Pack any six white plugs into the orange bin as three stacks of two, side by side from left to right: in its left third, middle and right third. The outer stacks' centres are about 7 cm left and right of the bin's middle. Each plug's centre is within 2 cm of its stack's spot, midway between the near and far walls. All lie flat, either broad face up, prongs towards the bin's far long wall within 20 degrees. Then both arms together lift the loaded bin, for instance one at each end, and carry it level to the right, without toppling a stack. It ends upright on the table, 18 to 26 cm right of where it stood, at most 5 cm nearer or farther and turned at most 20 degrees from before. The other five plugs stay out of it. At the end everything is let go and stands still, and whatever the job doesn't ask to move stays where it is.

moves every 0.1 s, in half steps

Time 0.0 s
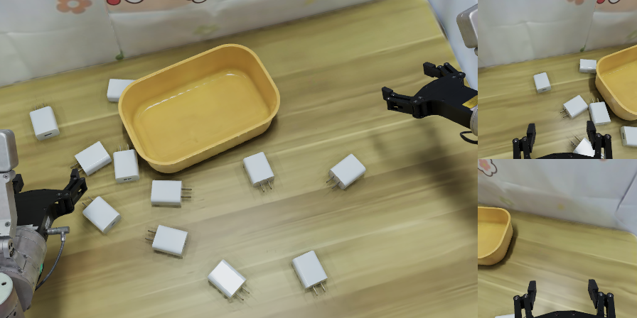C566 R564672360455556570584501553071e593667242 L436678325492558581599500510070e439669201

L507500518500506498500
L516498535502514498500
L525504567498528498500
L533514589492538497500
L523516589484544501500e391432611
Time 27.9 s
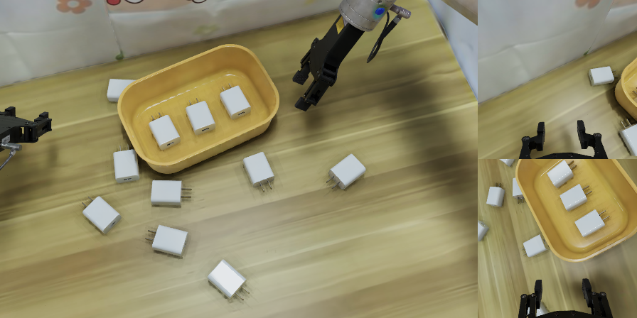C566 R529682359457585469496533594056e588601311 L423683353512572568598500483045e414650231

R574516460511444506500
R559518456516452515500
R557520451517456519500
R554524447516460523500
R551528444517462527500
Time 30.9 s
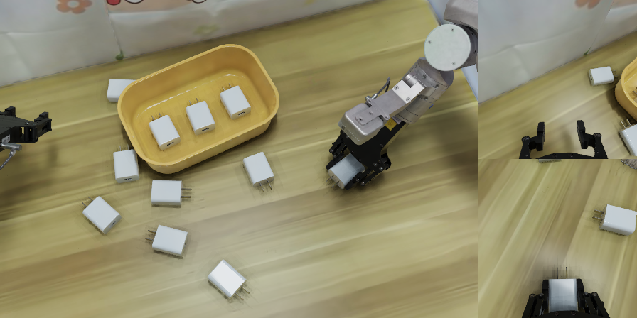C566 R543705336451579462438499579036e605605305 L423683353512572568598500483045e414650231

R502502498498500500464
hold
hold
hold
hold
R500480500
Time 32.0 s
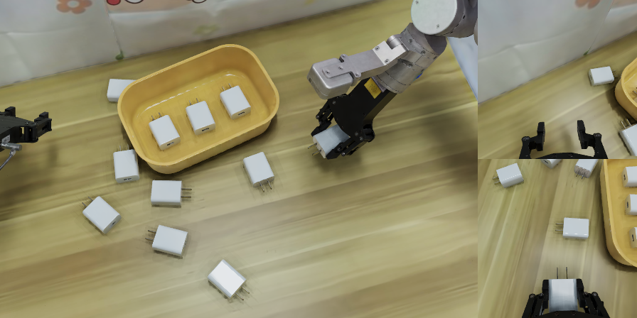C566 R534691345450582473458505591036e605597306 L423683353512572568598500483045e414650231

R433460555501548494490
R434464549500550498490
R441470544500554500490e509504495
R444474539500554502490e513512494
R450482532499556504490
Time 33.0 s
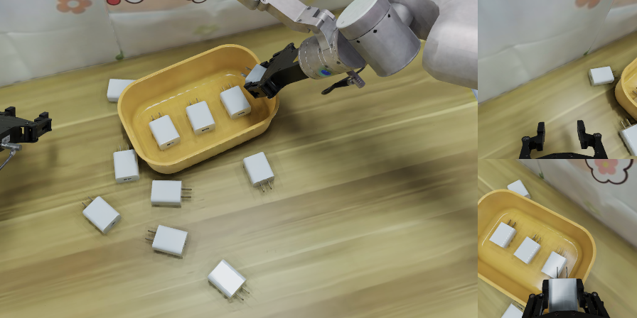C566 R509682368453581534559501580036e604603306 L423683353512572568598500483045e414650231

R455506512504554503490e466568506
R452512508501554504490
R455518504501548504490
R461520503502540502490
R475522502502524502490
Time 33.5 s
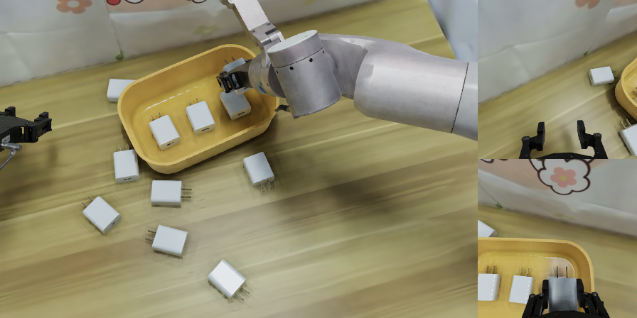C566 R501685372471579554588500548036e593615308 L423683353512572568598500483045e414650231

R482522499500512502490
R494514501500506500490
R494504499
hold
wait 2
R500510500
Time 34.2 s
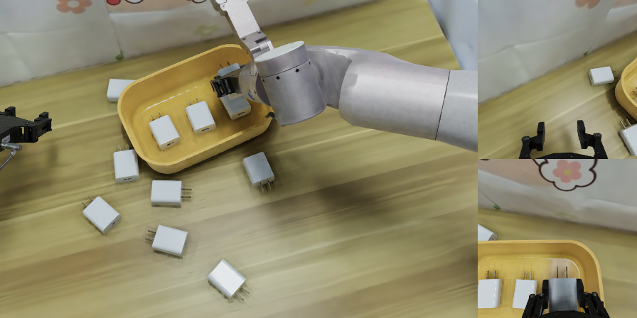C566 R500687372473579555590500544036e590618308 L423683353512572568598500483045e414650231

R502522498
R503540494
R503550494
R501546494
R501538496
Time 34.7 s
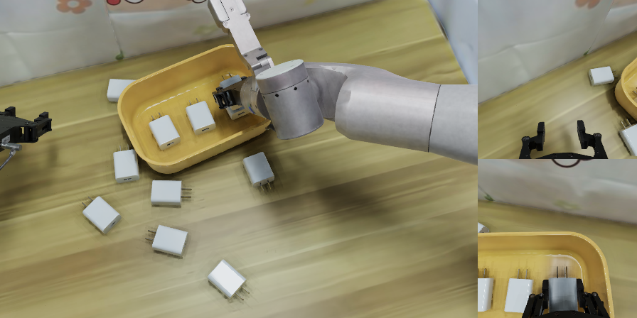C566 R500696372473579555590500544036e589621307 L423683353512572568598500483045e414650231

R498524498
R500516498
R500508500
R500504500
R500504498500498500514
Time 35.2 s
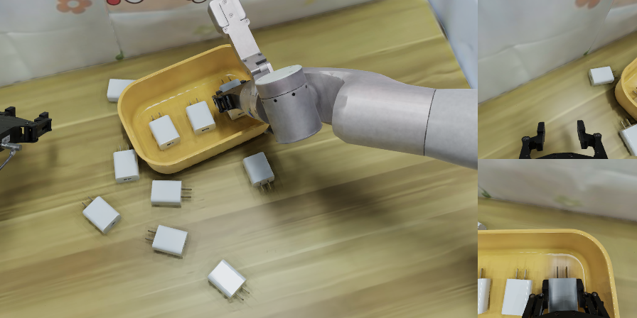C566 R500698372473579555590500544037e589622307 L423683353512572568598500483045e414650231

R500504498500498500509
R502504498498500500507
hold
hold
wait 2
R500476500
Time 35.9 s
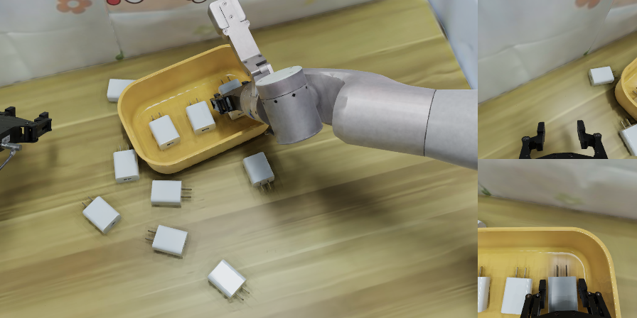C566 R501699371473579555589500545045e589621307 L423683353512572568598500483045e414650231

R498452498
R486428467502486500500
R473420434502472500500
R465444410502462502500
R463468400502460502500e532500490
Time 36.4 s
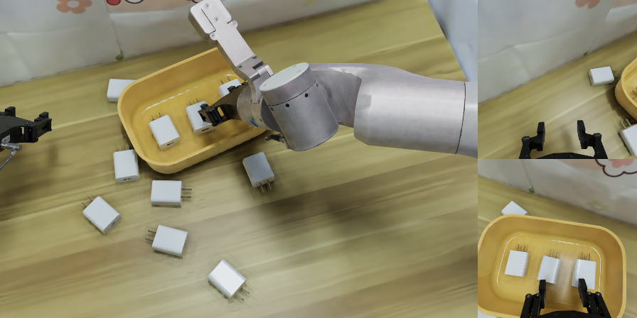C566 R495685357462579548578500562045e595616307 L423683353512572568598500483045e414650231

R467496390500458500500e524512488
R463508388498458500500
R467518388498460498513
R465522388500458500513
R465530388498458500509e497524493
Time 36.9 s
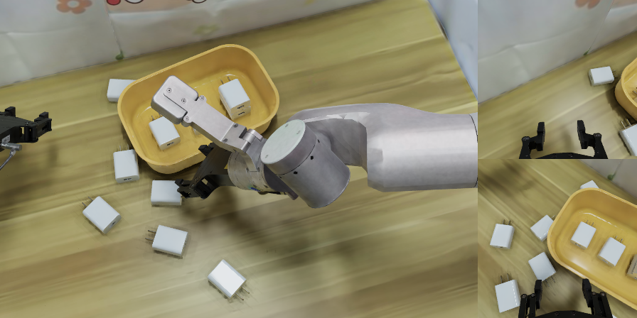C566 R486687330447579531550499587056e598618306 L423683353512572568598500483045e414650231

R467534388498460500500e491528494
R469534401498466500500
R475534414498470500500
R481530446498480500500
R488524465498490500500
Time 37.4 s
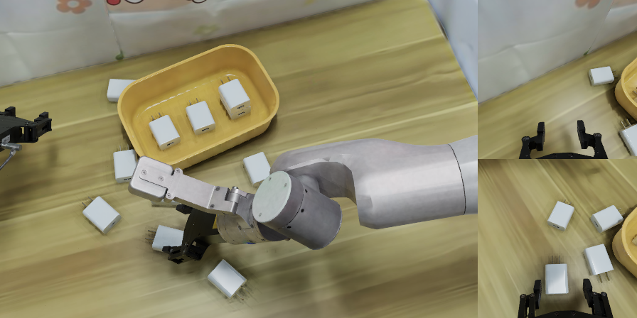C566 R480694310441579517527500596057e595622305 L423683353512572568598500483045e414650231

R494512487
R497506493
hold
hold
R499500496
R499500496
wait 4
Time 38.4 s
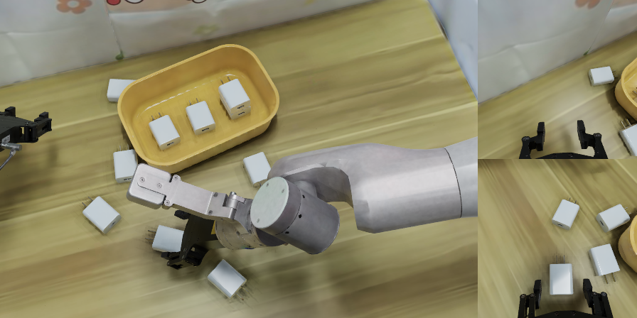C566 R479695309441579516526500597057e594623305 L423683353512572568598500483045e414650231

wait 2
R491514503
R485530503
R479542502
R477546504
R481534503
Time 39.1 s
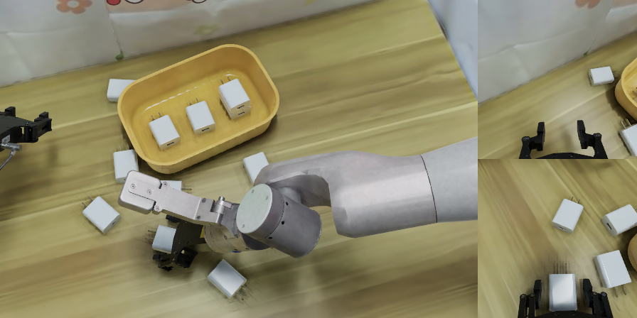C566 R475703310441579516526500597057e589626305 L423683353512572568598500483045e414650231

R487524502
R493510503500498500460
R498504502500498500460
R501500504500500500460
R501500504500500500464
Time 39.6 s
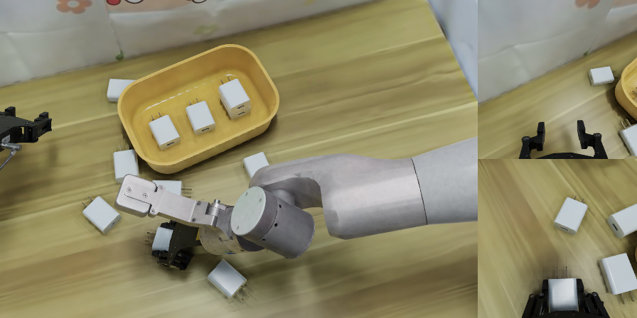C566 R473705310440579515525500597036e588627305 L423683353512572568598500483045e414650231

R501500504500500500464
R501500504502502500464
hold
hold
hold
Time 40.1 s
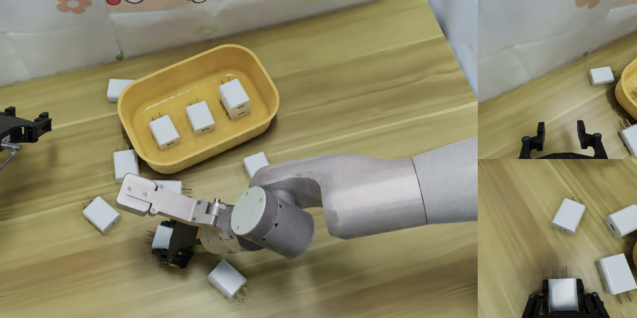C566 R474705310440579516526500597036e588627305 L423683353512572568598500483045e414650231

R500478498
R500454498
R503424531500512500490
R508406560502522500490
R513418586504532501490
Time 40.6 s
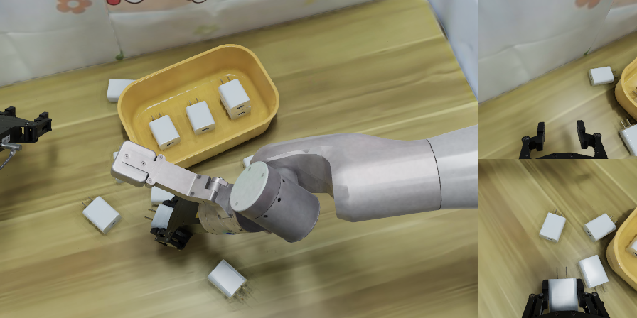C566 R475691317443579522536501593036e590624306 L423683353512572568598500483045e414650231

R517440597502540500490e507512493
R521460601502544500490e500522490
R520472595500544502490
R518480595500542502490
R517480600500544502490
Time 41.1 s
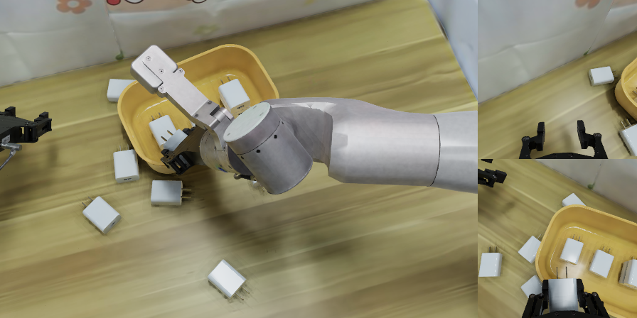C566 R481683342456579542569500573036e589626306 L423683353512572568598500483045e414650231

R519490599500544500490
R517494597500544500490e460520499
R514506582500538502490e462522495
R509522565498532502490
R507530538498518500490
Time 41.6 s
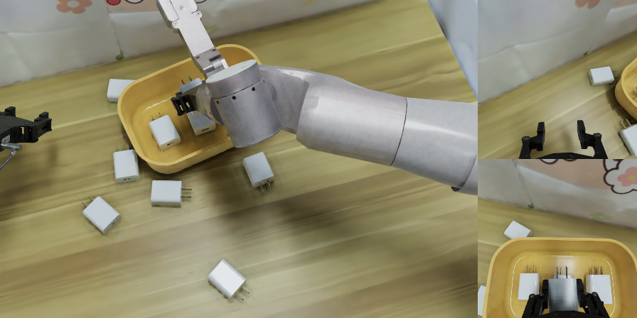C566 R486684364472579554589500546036e581629305 L423683353512572568598500483045e414650231

R501526518500508500490
R499516504
R500508498
hold
hold
R499512496
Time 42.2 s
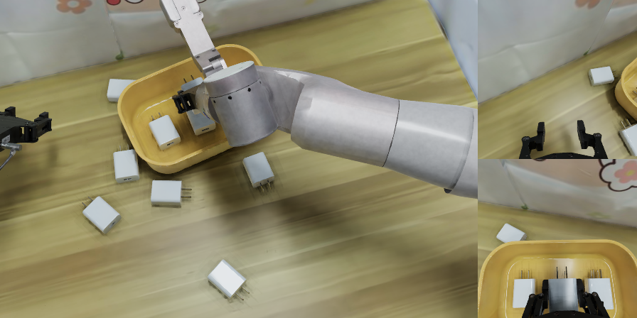C566 R486687365473579555590500544036e579630305 L423683353512572568598500483045e414650231

R499524494
R501540492
R501550492
R501546494
R501538496
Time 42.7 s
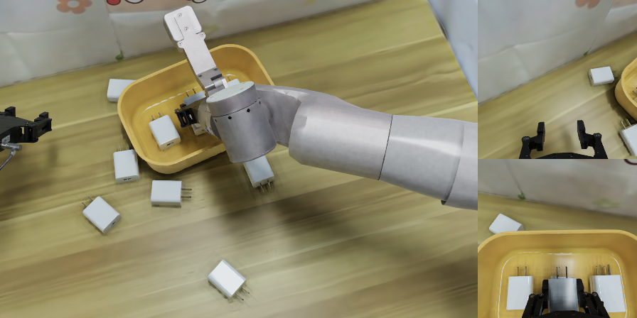C566 R486696364473579555590500544036e579633304 L423683353512572568598500483045e414650231

R500524498
R500516498
R498506498
R498502500
R500502500500500500514
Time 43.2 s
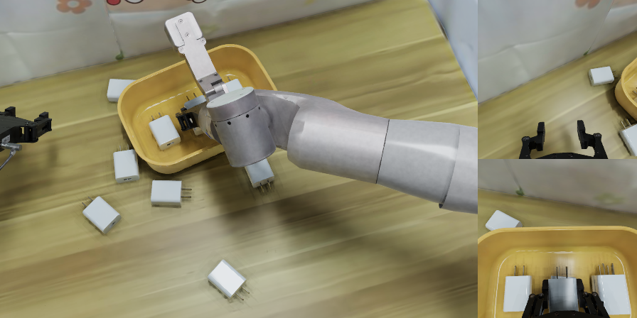C566 R486699364473579555590500544037e578634303 L423683353512572568598500483045e414650231

R500502500500500500509
R500502500500500500507
hold
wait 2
R500476498
R500452500
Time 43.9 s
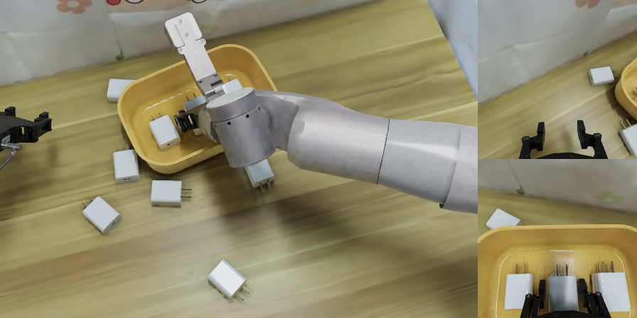C566 R486697363473579555590500544045e578633303 L423683353512572568598500483045e414650231

R484406487502496500500
R473376471502492500500
R439406434502480502500
R421454409502474502500e472508497
R413502387500470502500e459524489
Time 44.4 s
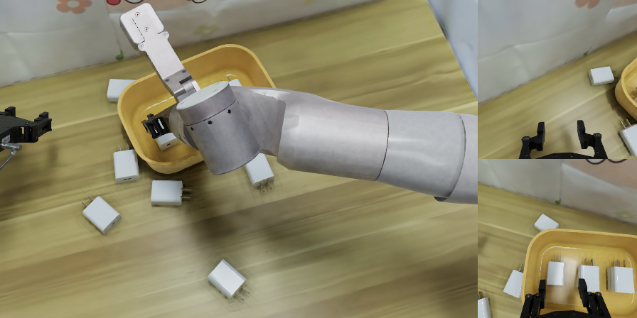C566 R474679349466579551583499556045e575630305 L423683353512572568598500483045e414650231

R411526385500470502500
R417546386498472500513
R416552388498472500513
R431554406498478500509
R445554423498482500500
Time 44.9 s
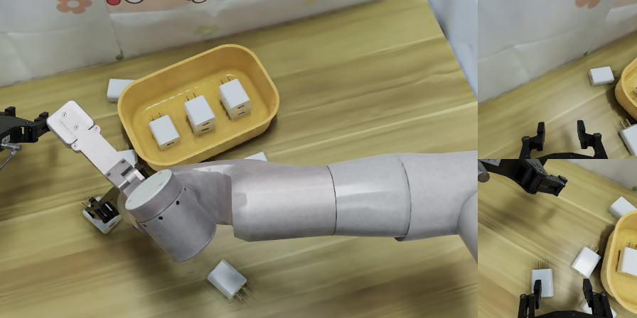C566 R455690324455579542568500573057e564636301 L423683353512572568598500483045e414650231

R466542451500488500500
R481532470500494500500
R494516489
R499506496
hold
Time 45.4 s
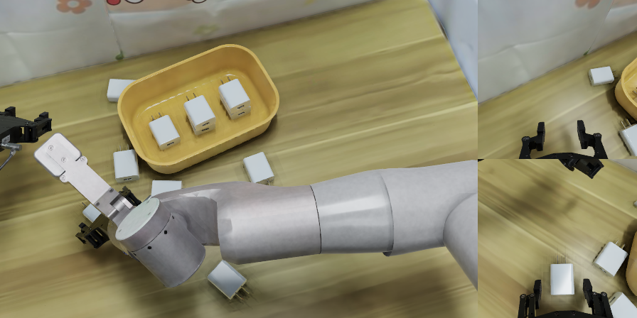C566 R451696318454579540565500576057e561638299 L423683353512572568598500483045e414650231

hold
R495514505
R490528510
R485540514
R481544517
R485534514
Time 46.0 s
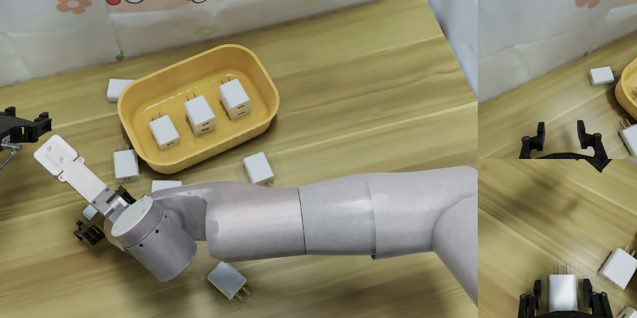C566 R448703322453579540565500576057e558639298 L423683353512572568598500483045e414650231

R493522507
R495508503500500500460
R498504500500500500460
R500500500500500500460
R500500500500500500464
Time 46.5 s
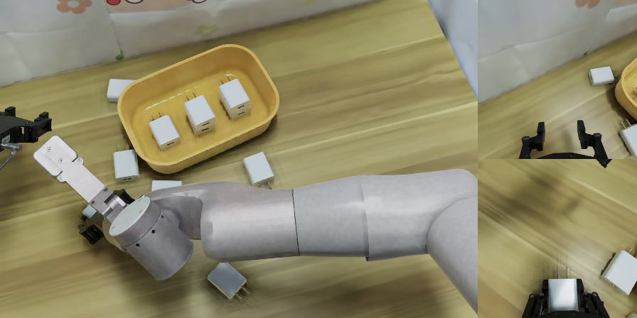C566 R447705322453579540566500576036e556639297 L423683353512572568598500483045e414650231

R500500500500500500464
R500500500500500500464
R500476500
R500454500
R515416529500508500490
R533394557500516500490
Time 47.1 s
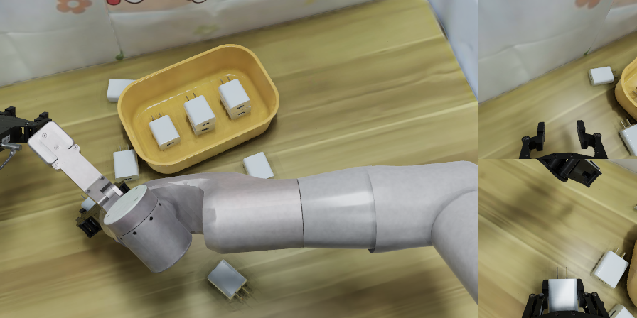C566 R450695324456580541568500573036e558637299 L423683353512572568598500483045e414650231

R549408588504524503490
R559438600504528503490e534488514
R570468608500532500490e531494510
R572484606500534500490
R564500595500530500490
